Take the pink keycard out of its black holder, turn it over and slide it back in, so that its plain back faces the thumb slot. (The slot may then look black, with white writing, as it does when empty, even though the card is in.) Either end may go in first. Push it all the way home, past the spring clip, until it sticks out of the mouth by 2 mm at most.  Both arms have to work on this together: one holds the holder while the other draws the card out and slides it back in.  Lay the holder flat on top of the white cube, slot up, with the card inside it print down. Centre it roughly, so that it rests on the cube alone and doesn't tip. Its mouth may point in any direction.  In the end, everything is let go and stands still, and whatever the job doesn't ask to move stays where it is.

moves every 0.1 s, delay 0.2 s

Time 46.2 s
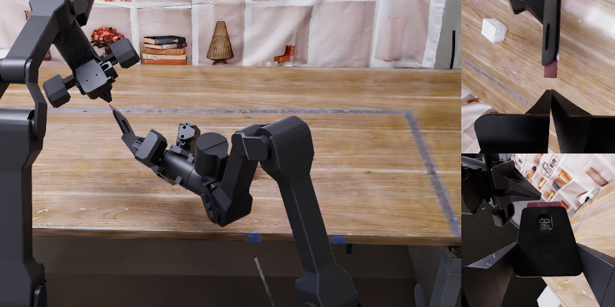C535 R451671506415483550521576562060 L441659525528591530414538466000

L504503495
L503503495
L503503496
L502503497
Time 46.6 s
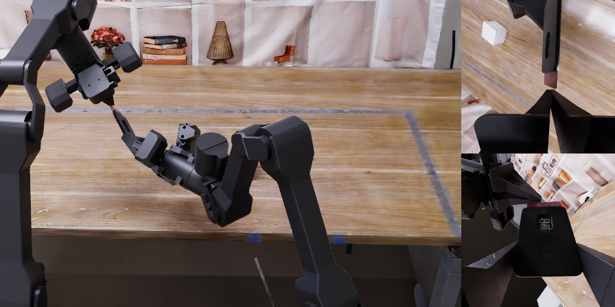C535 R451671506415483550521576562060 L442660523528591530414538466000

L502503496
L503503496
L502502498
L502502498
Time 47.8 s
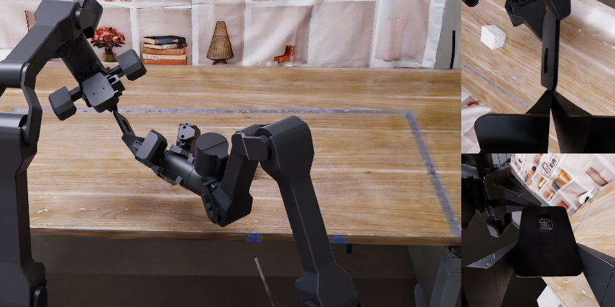C535 R451671506415483550521576562060 L444662520527591531414537466000

L502501498
L502501498
L503502498
L503501499
L502501499
L502500498
L502501499
L502501499
L502501499
L502501499
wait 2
L502501498
L498497503499501499514
L495495507499501500510
L494493507500501500508
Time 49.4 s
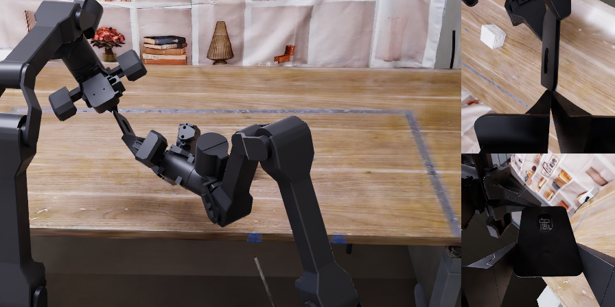C535 R451671506415483550521576562060 L444662520527591531414538466000

R506502502499503496490 L492493502503499501520
R511505504498506492490 L490490497506497502529
R514507505497508490490 L491489494507497502513
R508506503498505494490 L494493497504498501500
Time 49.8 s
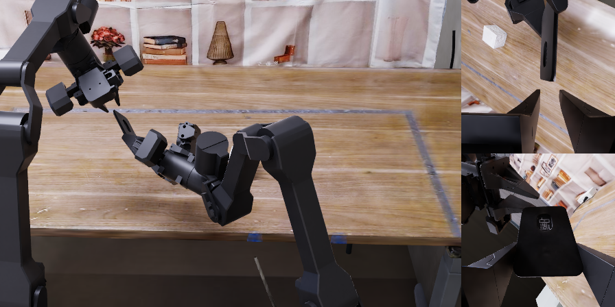C535 R452672507416486552525576560060 L443660521528591531414538467030

R508505502498504494490 L493494496504498501526
R510505503498505492490 L492492494505497502526
R512507504497506490490 L491490492507497502513
R510505504498504492490 L492493494505498502500
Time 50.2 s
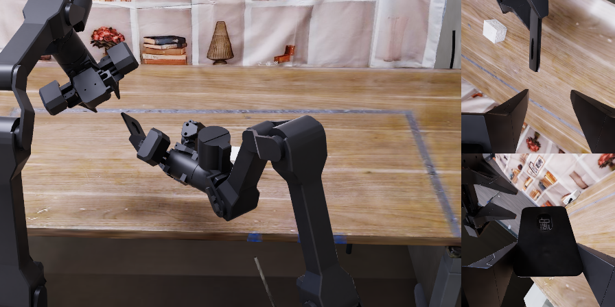C535 R456673508419496559537574556060 L441656519526589538414539467056

R510504503498504492490 L492493495505498501525
R511505503498505491490 L491491494505497501525
R512507504497505490490 L490490493506496502513
R509505503498503493490 L493492495505497502500
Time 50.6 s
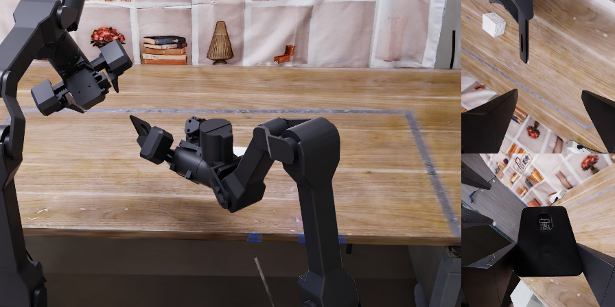C535 R460675509423507564549570551060 L438653516523586545414540468081

R511504504498504492490 L496497498
R513506504497505489490 L498499500
R513507505497505488490
R513507504497504488490 L498500501
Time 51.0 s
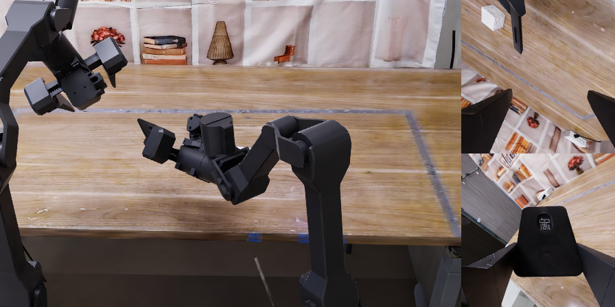C535 R464677511429519568560565546060 L436651514520584550414540468086

R514506504497504488490 L498500501
R514505504497503488490
R513506504496503488490
R513507505496503487490
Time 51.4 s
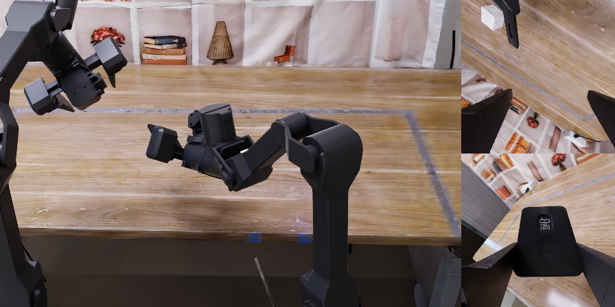C535 R469680512437533570573556539060 L436651514520584550414540467086

R513506504497503488490
R513506504497502488490
R514506504496502487490
R513506504496502488490
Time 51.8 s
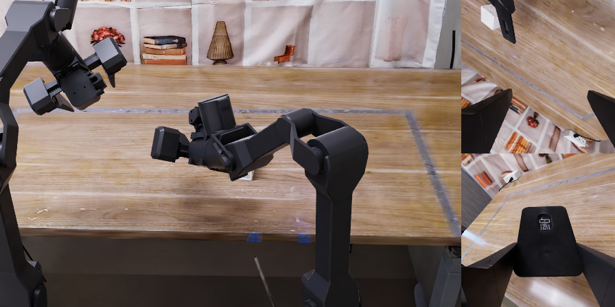C535 R474682514446546570583544534060 L436651514520584550414540467086

R512506503496502489490
R511505503497501490490
R511505503497501490490
R509505503497500491490
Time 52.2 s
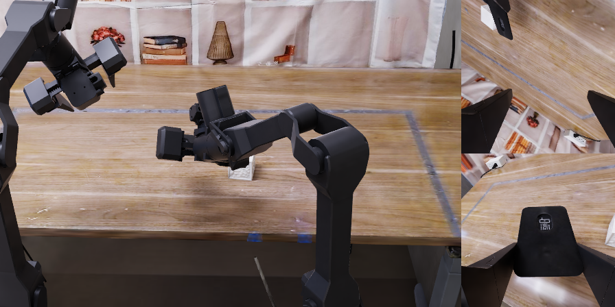C535 R479684515456558569590532530060 L436651514520584551414540467086

R508504502497500492490
R508504502497500493490
R508504502497501494490
R506504502497500494490
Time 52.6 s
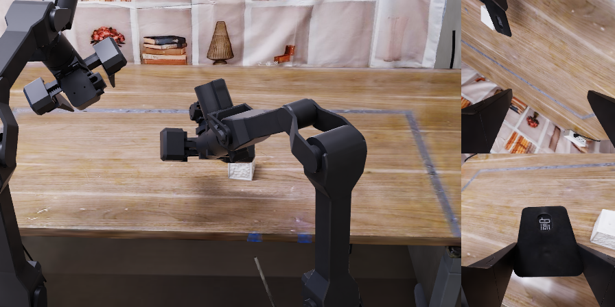C535 R482685516463565567593522529060 L436651514520584551414540467086

R506503502498500495490
R505503501498500495490
R504502501499500496490
R504502501499500496490
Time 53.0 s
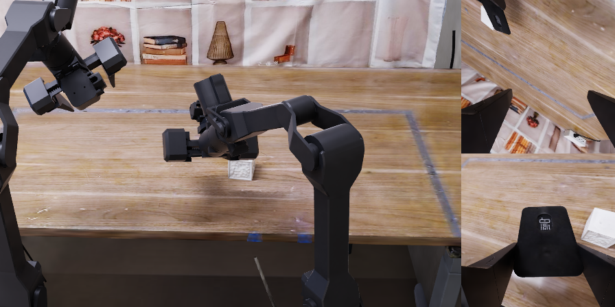C535 R485686517469570564594516528060 L436651514520584551414540467086

R505502501498500496490
R505503501498500496490
R505503501498500496490
R505503501498500496490
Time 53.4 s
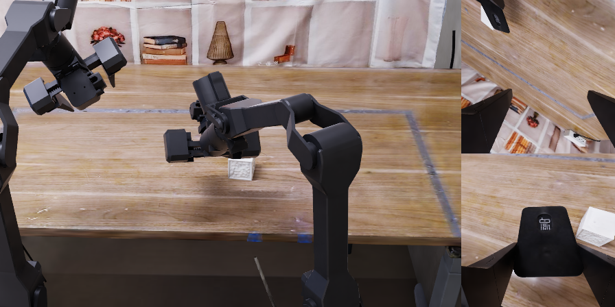C535 R486687517472573563595512528060 L436651514520584551414540467086

R504503501498500495490
R504503501498500496490
R505503501498500496490
R505503501498500496490
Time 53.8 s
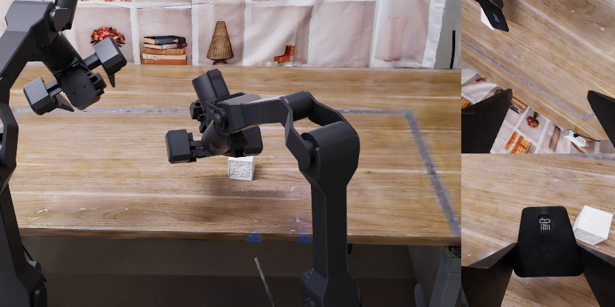C535 R488687518477575561596507528060 L436651514520584551414540467086

R503501501
hold
hold
hold
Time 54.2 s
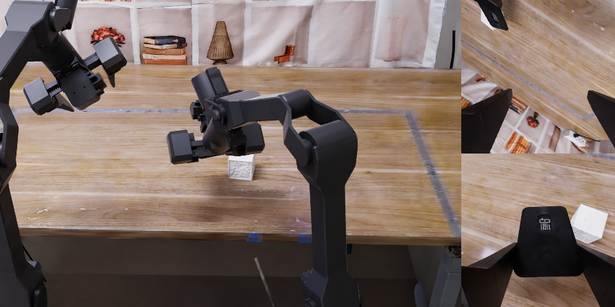C535 R489688518480577560596504528060 L436651514520584551414540467086

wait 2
R504503504502502501490
R508506508504504501490
R511506510506506501490
R510506510506506501490
R510506510506506501490
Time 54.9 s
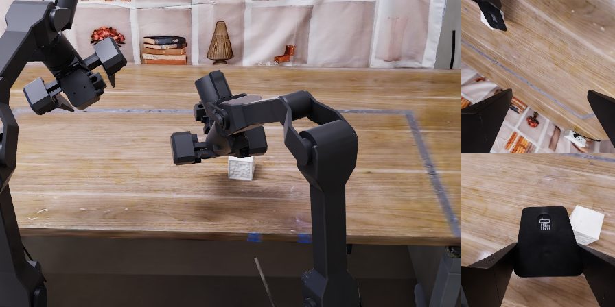C535 R492689520481575563597503525060 L436651514520584551414540467086

R506503506504503501490
R506504506503503501490
R508504508505504501490
R510506510506506501490
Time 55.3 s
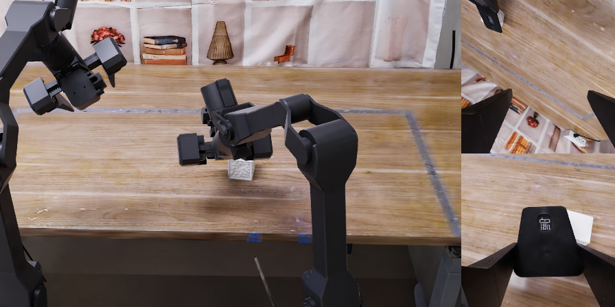C535 R495691524485570570598503519060 L436651514520584551414540467086

R511506510506506501490
R511505510506506501490
R507504506503504500490
R505503506503503500490
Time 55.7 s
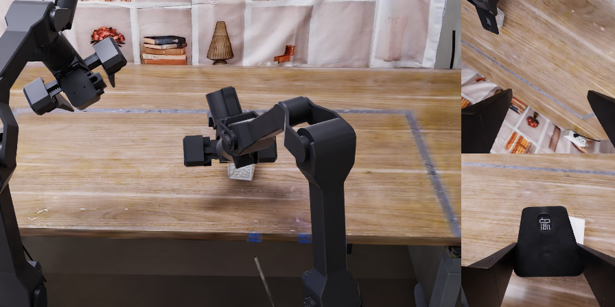C535 R498694527489564576599503512060 L436651514520584551414540467086

R507504507504504501490
R508504508505505501490
R508504507504504501490
R507503507504504501490
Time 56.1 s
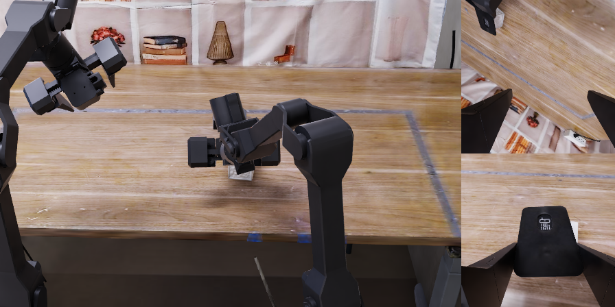C535 R501695530493560580600503507060 L436651514520584551414540467086

R506503506504503501490
R505503506503503500490
R504503504502502500490
R504503503502502501490
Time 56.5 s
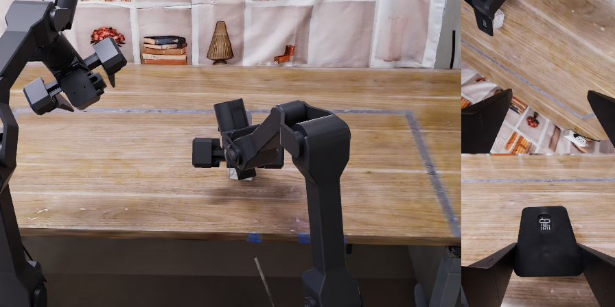C535 R504697533496556583600504502060 L436651514520584551414540467086

R504504503502502501490
R503504502
R503503502501502500490
R503504502
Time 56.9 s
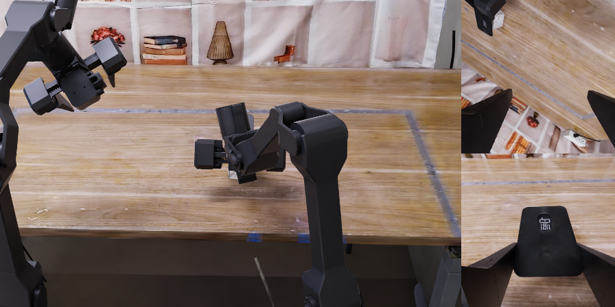C535 R505698534498554584600504500060 L436651514520584551414540467086

R502504502502501500490
R502504502
R501504501
R500504500
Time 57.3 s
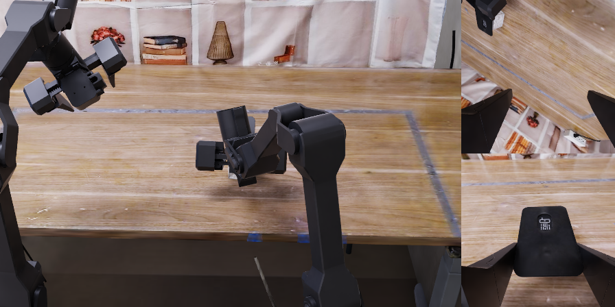C535 R506699535499552585600504498060 L436651514520584551414540467086

R500504500
R501505500
R500505500
R501504500
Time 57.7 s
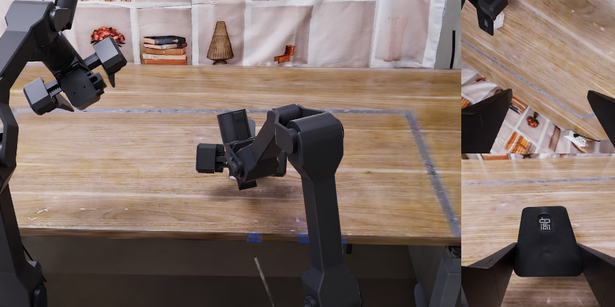C535 R506701535499552586600504498060 L436651514520584551414540467086

hold
hold
hold
hold
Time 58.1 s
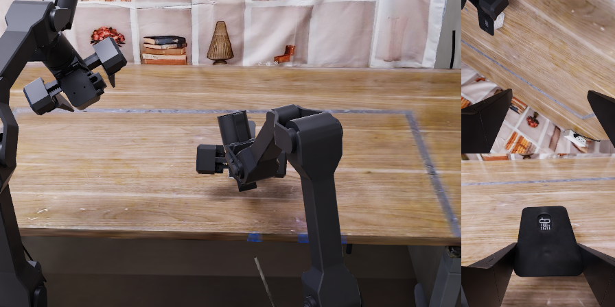C535 R506702535499551586600505498060 L436651514520584551414540467086

hold
hold
R500500500500501500525
R500500500500501500525
R500500500500500500521
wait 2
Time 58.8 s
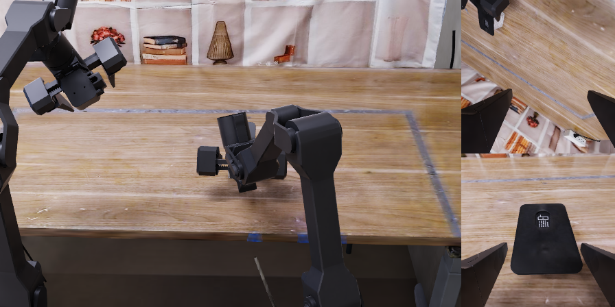C535 R506703535500552585600504498085 L436651514520584551414540467086

hold
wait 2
R500496495
R500494490
R500492487
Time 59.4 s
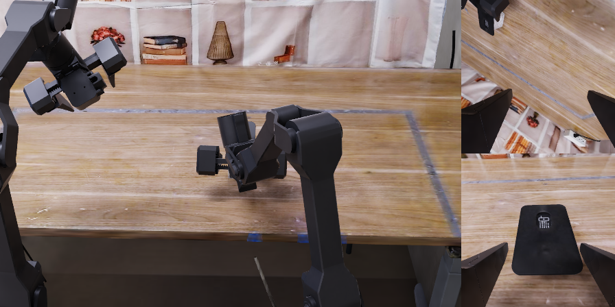C535 R506702535500552586600504498083 L436651514520584551414540467086

R501494490
R501492493
R501489495
R501487495
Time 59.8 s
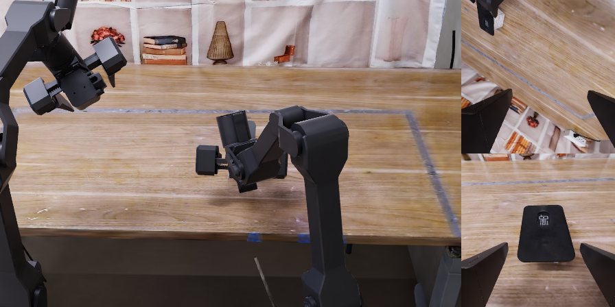C535 R506699531499551586600504498083 L436651514520584551414540467086

R500486495
R500490497
R500489498
R500488497
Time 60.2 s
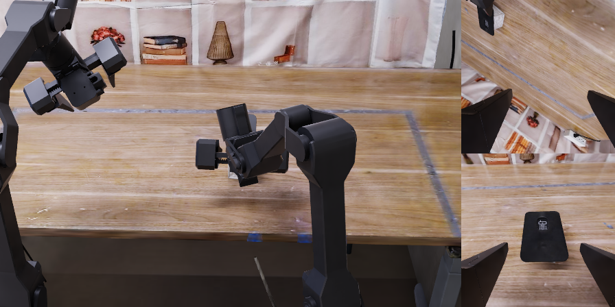C535 R506694529499551586600504498083 L436651514520584551414540467086

R500485497
R500485497
R500487498
R500494498
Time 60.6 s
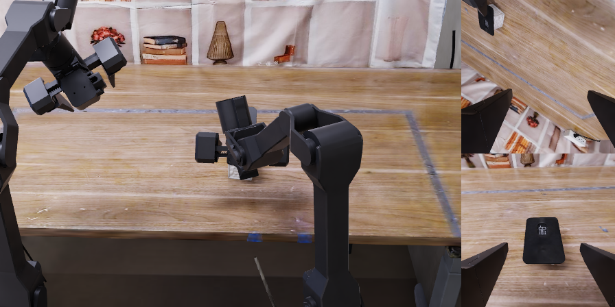C535 R506689528499551586600504498083 L436651514520584551414540467086

hold
hold
hold
hold
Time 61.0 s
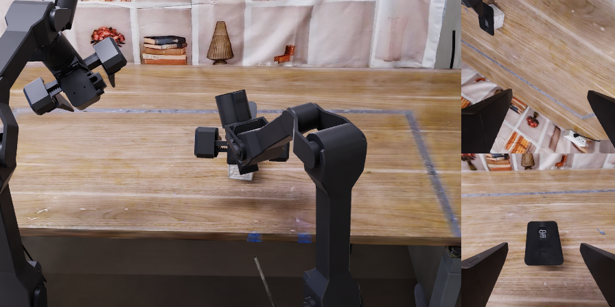C535 R506686527499551586600504498083 L436651514520584551414540467086

hold
hold
hold
hold
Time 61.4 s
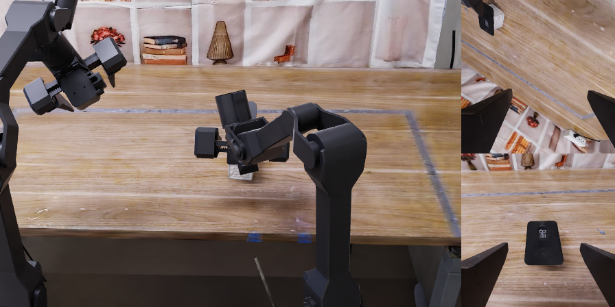C535 R506686527500551586600504498083 L436651514520584551414540467086

hold
hold
hold
hold
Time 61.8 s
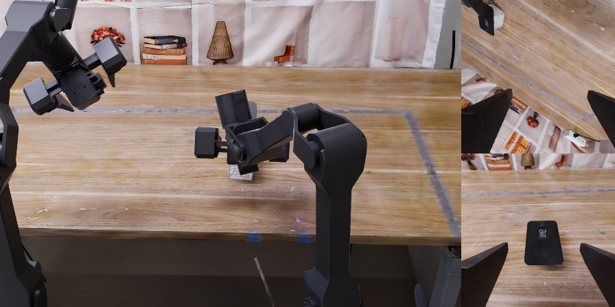C535 R506686527500552586600504498083 L436651514520584551414540467086

hold
hold
hold
hold
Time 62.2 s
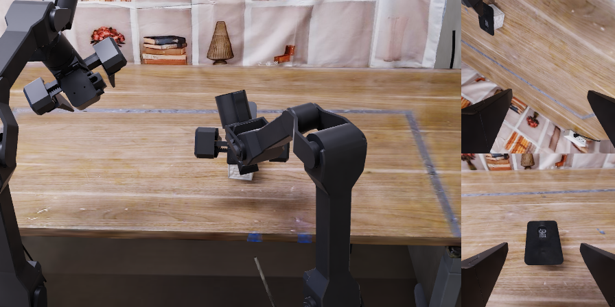C535 R506686527500552586600504498083 L436651514520584551414540467086

done
